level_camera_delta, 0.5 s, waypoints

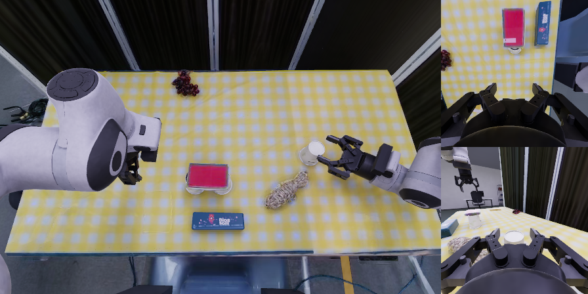R 341 739 310, -85 12 51, 51 1 86, 72. L -204 618 221, 0 100 0, -5 0 -100, 85. Camera 835, 1 92 39, 100 -1 0

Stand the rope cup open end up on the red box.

R479527514500500500499 L500500500500500500500
